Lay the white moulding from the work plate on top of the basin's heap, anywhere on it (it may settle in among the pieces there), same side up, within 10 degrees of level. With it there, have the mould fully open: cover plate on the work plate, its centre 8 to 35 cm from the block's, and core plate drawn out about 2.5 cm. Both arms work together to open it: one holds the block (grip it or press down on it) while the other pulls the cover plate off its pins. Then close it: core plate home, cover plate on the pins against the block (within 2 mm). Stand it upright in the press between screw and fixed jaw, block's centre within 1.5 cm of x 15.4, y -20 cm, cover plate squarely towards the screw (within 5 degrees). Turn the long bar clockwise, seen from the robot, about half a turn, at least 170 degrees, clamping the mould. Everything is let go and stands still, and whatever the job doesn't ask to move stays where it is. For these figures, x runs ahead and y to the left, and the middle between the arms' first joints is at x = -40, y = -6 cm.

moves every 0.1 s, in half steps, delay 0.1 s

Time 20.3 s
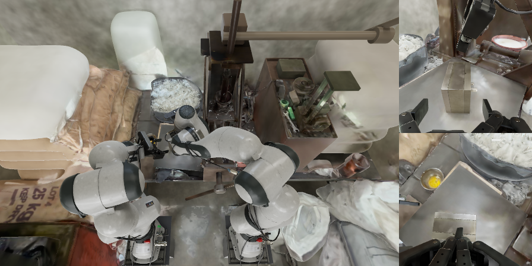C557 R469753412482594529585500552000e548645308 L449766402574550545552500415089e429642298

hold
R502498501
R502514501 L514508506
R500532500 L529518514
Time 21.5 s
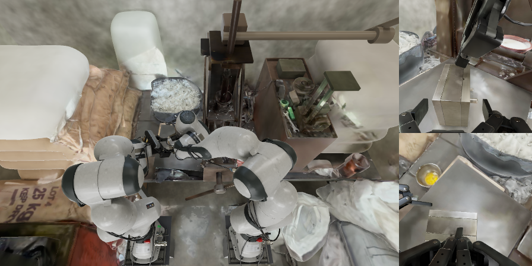C557 R469761411482594529585500552000e547646312 L458771406574551544553497415089e427643305

R497516503 L515512510504502501500
R497518503 L515512510504502501500
R497514503 L511510509505502503500
R497510503 L504508507505502503500
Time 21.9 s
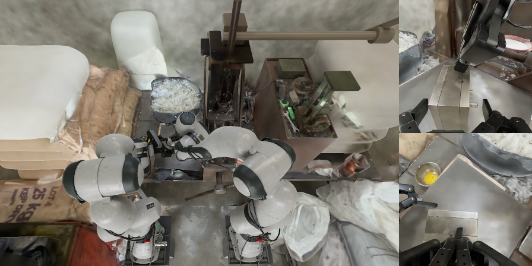C557 R469763411482594529585500552000e547646313 L460772407574550544553497415089e427644307

R497506503 L501506504505502503500
R497502503 L499504502505502503500
R499502502 L499502502505502503500
L499502502505502503500
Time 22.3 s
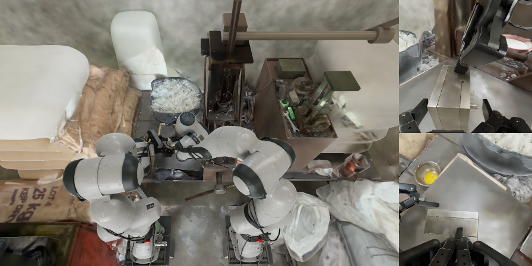C557 R469764411482594529585500552000e547646314 L460772407574551544553497415089e427644308

L501502502505502503500
L500502500505502503500
L500502500505502503500
L500502500505502503500
L500502500505502503500
L500502500505502503500
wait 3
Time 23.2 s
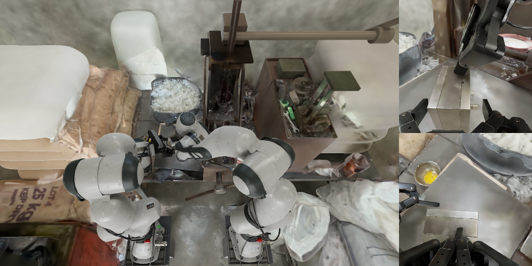C557 R469764411482594529585500552000e547646314 L460772407574551544552499414089e427644308

hold
hold
hold
hold
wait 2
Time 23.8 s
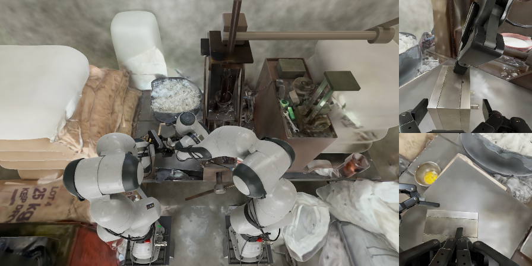C557 R469764412482594529585500552000e547646314 L460772408574551545552500414089e426644308

R500510500 L499500498500500500460
R500522500 L499500498500500500460
R502532493496500499500 L499500498500500500460
R505538490493502498500 L500500500500500500460
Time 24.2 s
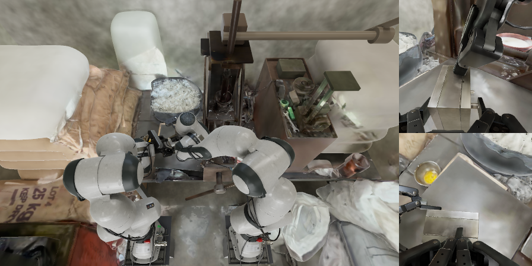C557 R469765412482594529585500552000e547647315 L460772407574550545552500415073e426644308

R506540486493502498500 L500500500500500500460
R506542486493502498500 L500500500500500500460
R510548483491500496500 L500500500500500500460
R511552480491500496500
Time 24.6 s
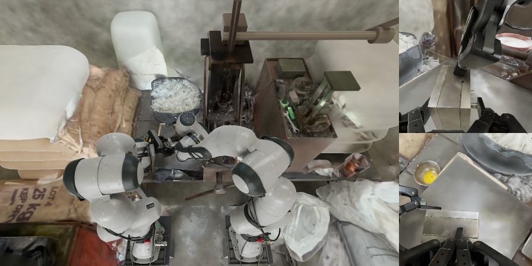C557 R469765412482594529585500552000e547647315 L460772407574550545552500415073e426644308

R510558478488500495500
R512564476488500495500
R513570473486500496500
R515572473486500496500
R515572473486500496500
R515572473486500496500
R515572473486500496500
R515572473486500496500
R515572473486500496500
R515572473486500496500
R515572473486500496500
R515572473486500496500
R515572473486500496500 L489498513504496501490
R515572473486500496500 L480496525507494502490
R515572473486500496500 L474492532509492504490
R514572471486500494500 L469492538509492504490
R514572471486500494500 L467488543509492504490
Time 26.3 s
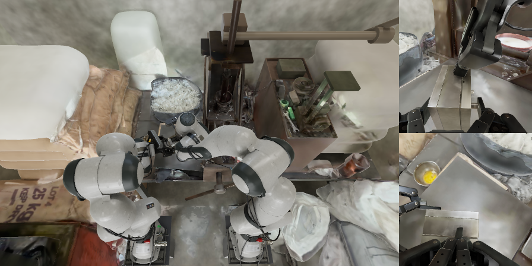C557 R469765412482594529585500552000e547647315 L460772408574550545553500415074e426644308

R516572470486500494500 L463490546507494504490
R516572468486500494500 L463490546507494504490
R516572468486500494500 L461488547507494504490
R516572468486500494500 L462488548507496504490
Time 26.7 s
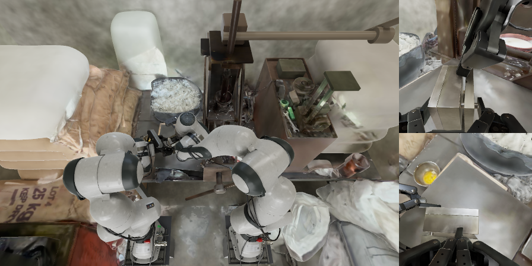C557 R469765412482594529585500552000e547647315 L459772409573550546553501415074e426644309

R516572468486500494500 L460486549507496504490
R516572468486500494500 L461490547507496504490
R516572468486500494500 L464490542507496504490
R517572466486500494500 L466486541507496502490
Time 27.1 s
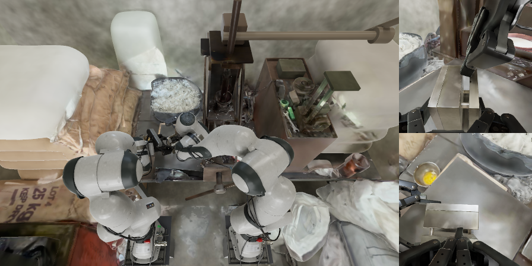C557 R468765413482594529585500552000e547647316 L458772411573550547554501416074e425644310

R519572463486500494500 L466486539505496503490
R519572463486500494500 L466486539505496503490
R519572463486500494500 L500500500500500500490
R519572463486500494500
R519572463486500494500
R519572463486500494500
R519572463486500494500
R519572463486500494500
R519572463486500494500
R519572463486500494500
R519572463486500494500
R519572463486500494500
R519572463486500494500
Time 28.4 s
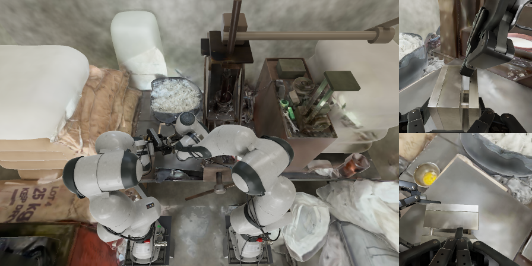C557 R468765413482594529585500552000e547647316 L458772411573550547554501416074e425644310

R519572463486500494500
R512546476490498495500 L500500500498500501516
R505518490495496497500 L500500500498500499516
R502512493498496499500 L500500500498500499516
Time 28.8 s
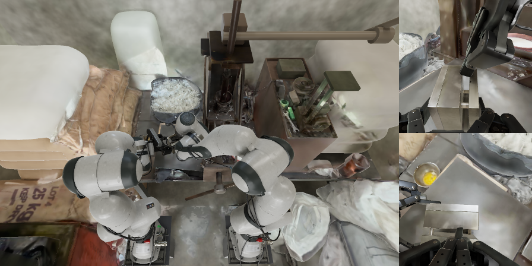C557 R468765413482594529585500552000e547647316 L458772411573550547554501416077e425644310

R498490501 L500500500498500499509
R494468508
R482470524 L483486486
R473478535 L461470472
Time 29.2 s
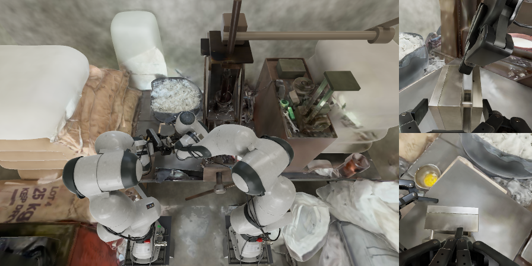C557 R468763414481594530585500553000e547647316 L457773411572550547554501416089e425644310

R473500531 L453466459498502499460
R476518526 L455460451499502498460
R487534514 L472474448499500498460
R496538507 L489486449499500498460
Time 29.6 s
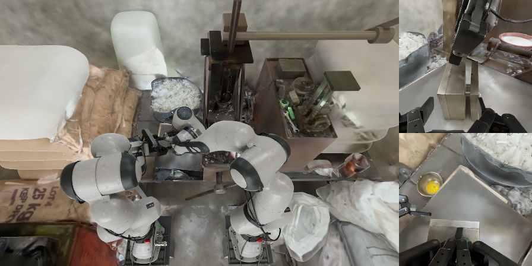C557 R464762419480593530584501554000e546649320 L451771408572551547554501416069e425644307

R501528502 L506500448497502497460
R500514500 L513506452499502496471
R503514495 L514510456499502498481
R505520490 L515512458501502498492
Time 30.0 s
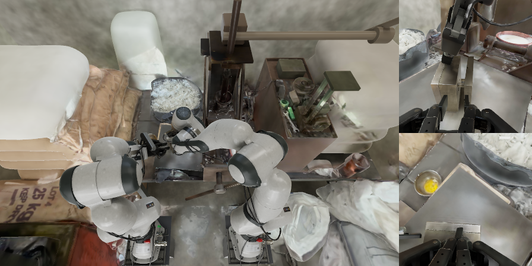C557 R463765420481594529584501554000e545650323 L451773402572552546554499416024e426643304

R510534485495500497500 L514504469
R513544480493500496500 L512496478
R514552475490500495500 L511490487
R515558473490500495500 L510488491
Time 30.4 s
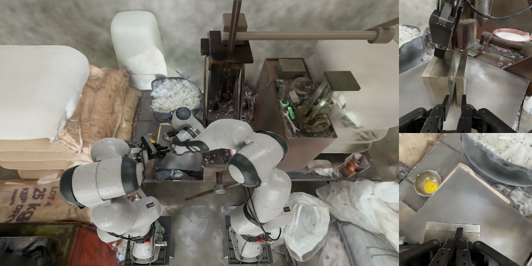C557 R463765420481594529584501554000e545650323 L451775400572552546554499416024e426643304

R516564470488500493500 L510488491
R518570468488500493500 L510488491
R519574465486500494500 L510488491
R520580463483500492500 L510488491
R522586460483500492500 L508490491
R522586460483500492500 L505490494
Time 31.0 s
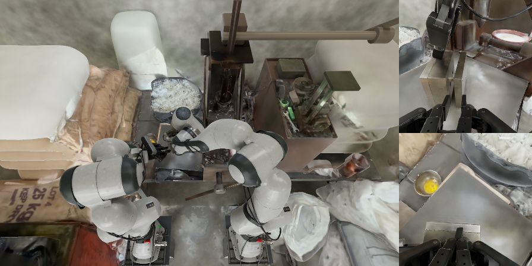C557 R463765420481594529584500554000e545650323 L452774399573551546554499416024e426643304

R522586460483500492500 L499492496
R522586460483500492500 L498496499
R522586460483500492500
R522586460483500492500
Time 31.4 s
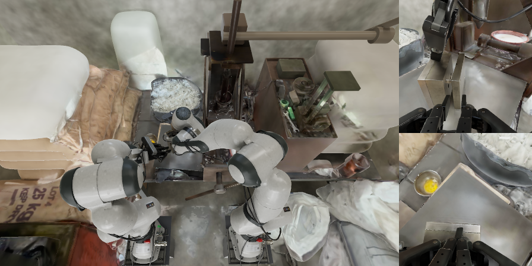C557 R463765420481594529584500554000e545650323 L453773398573550546554500416024e427643302

R522586460483500492500
R522586460483500492500
R522586460483500492500
R522586460483500492500
R522586460483500492500
R522586460483500492500
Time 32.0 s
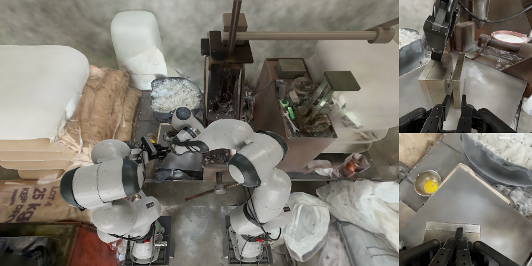C557 R463765420481594529584500554000e545650323 L452773399573550546554500416024e427643302

R522586460483500492500
R522586460483500492500
R522586460483500492500 L512508507
R522586460483500492500 L523516516
R522586460483500492500 L531522522
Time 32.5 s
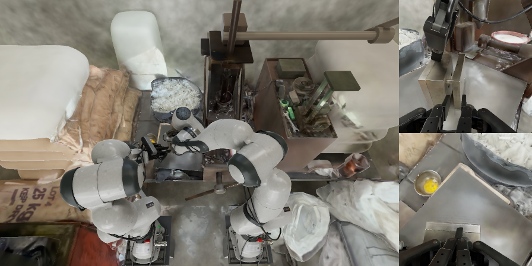C557 R463765420481594529584501554000e545650323 L453773399573550547554500416024e427643302

R522586460483500492500 L532530524
R522586460483500492500 L528534525
R522586460483500492500 L520530525
R522586460483500492500 L522528525
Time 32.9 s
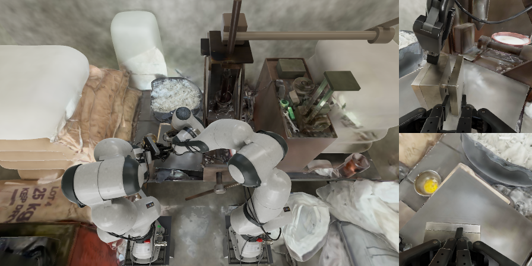C557 R463765420481594529584500554000e545650323 L456774400573549548554500416024e427643304

R522586460483500492500 L526528526
R522586460483500492500 L531532527
R522586460483500492500 L536534529495504504500
R521586458483500492500 L540538530495504504500
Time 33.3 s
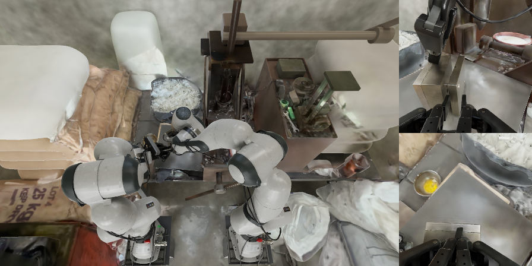C557 R463765420481594529584500554000e545650323 L458775401573548548555501416024e427643306

R521586458483500492500 L531536527495504504500
R521586458483500492500 L519530522
R521586458483500492500 L509526518
R521586458483500492500 L504522515
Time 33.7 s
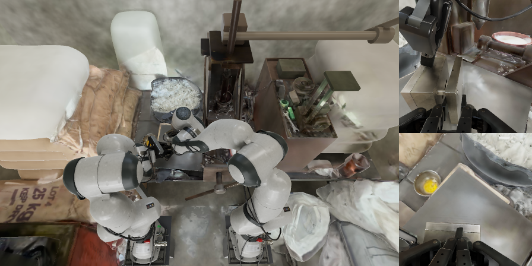C557 R463765420481594529584500554000e545650323 L461777403574548547554500416024e426644309

R521586458483500492500 L502520514
R521586458483500492500 L502520514
R521586458483500492500 L502520514
R521586458483500492500 L502520514
R521586458483500492500 L502520514
R521586458483500492500 L502520514
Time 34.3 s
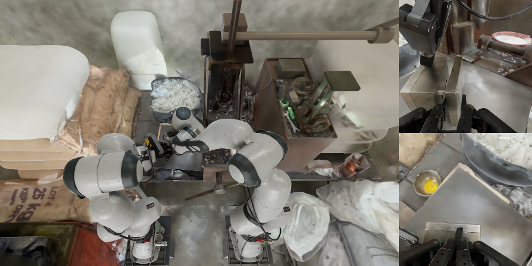C557 R463765420481594529584500554000e545650323 L461777403574549547553500415024e426644310

R521586458483500492500 L501516512
R521586458483500492500 L501512510
R521586458483500492500 L498506509
R521586458483500492500 L495502506
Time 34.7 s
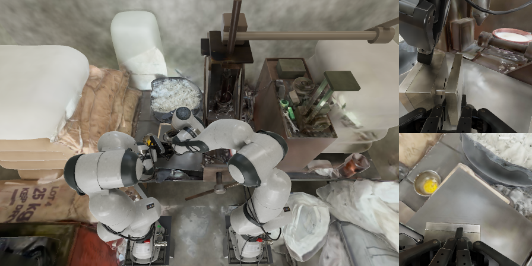C557 R463765420481594529584500554000e545650323 L462779404573550545553500415024e425645312

R521586458483500492500 L493500506
R521586458483500492500 L493498506
R521586458483500492500 L493498506
R521586458483500492500 L493498506
R521586458483500492500 L493498506
R521586458483500492500 L493498506
R521586458483500492500 L493498506502498499476
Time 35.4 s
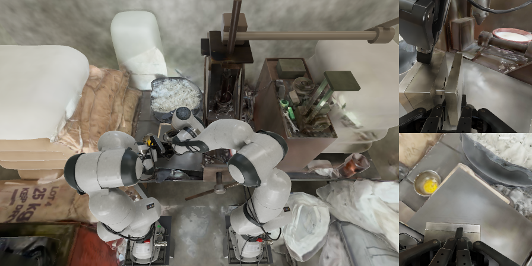C557 R463765420481594529584500554000e545650323 L462780404574550545553499415024e425645313

R521586458483500492500 L493498506502498499476
R521586458483500492500 L495498504500498500480
R521586458483500492500 L498500501500500500484
R521586458483500492500 L498500501500500500484
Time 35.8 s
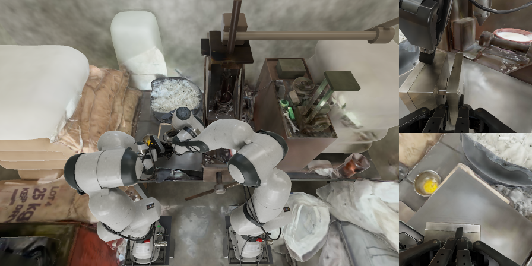C557 R463765420481594529584500554000e545650323 L462779404573550546553500415016e425645313

R521586458483500492500 L498500499500500500484
R521586458483500492500
R521586458483500492500
R521586458483500492500
R521586458483500492500
R521586458483500492500
R521586458483500492500
R521586458483500492500
R521586458483500492500
R521586458483500492500
R521586458483500492500
R521586458483500492500
R521586458483500492500
R521586458483500492500 L505500490
R521586458483500492500 L511498480
R521586458483500492500 L518498470
R521586458483500492500 L525496457
R521586458483500492500 L535496442
R521586458483500492500 L544494429
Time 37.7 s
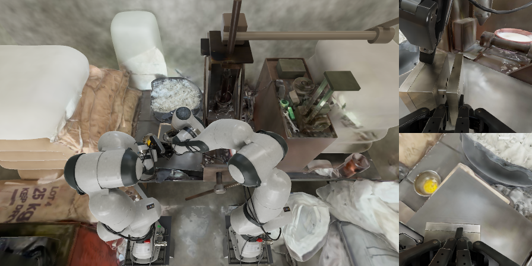C557 R463765420481594529584500554000e545650323 L462779404572550548555500416016e426645312

R521586458483500492500 L549498419
R521586458483500492500 L549502417
R521586458483500492500 L546500420
R521586458483500492500 L535504434
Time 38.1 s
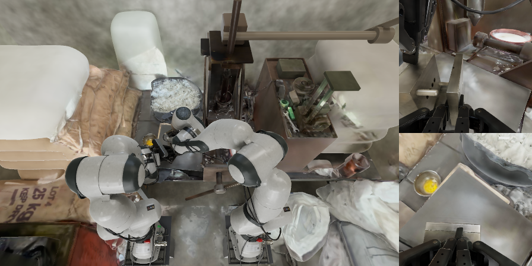C557 R463765420481594529584501554000e545650323 L466779398572550548555500417016e428644308

R521586458483500492500 L530508439
R521586458483500492500 L529502442e523496458
R521586458483500492500 L532502437
R521586458483500492500 L532506437
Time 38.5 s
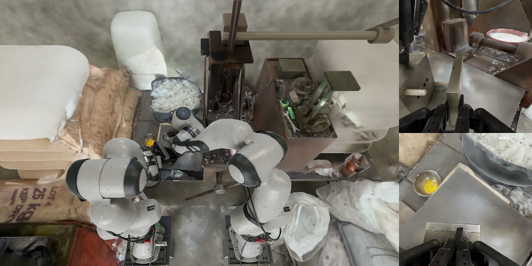C557 R463765420481594529584500554000e545650323 L468779395572550548555501417016e429643305

R521586458483500492500 L530510439
R521586458483500492500 L529512444
R521586458483500492500 L528512444
R521586458483500492500 L524512447496506501490
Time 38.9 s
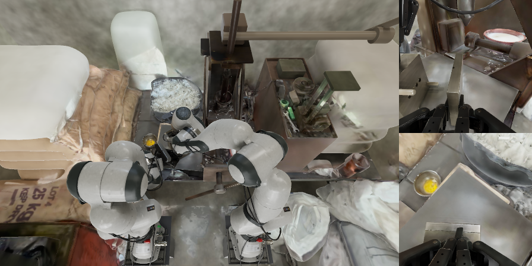C557 R463765420481594529584500554000e545650323 L470779392572549549556501417016e431643303

R521586458483500492500 L523514450496506501490
R521586458483500492500 L520514455496506501490
R521586458483500492500 L519518457496506501490
R521586458483500492500 L500500500500500500490
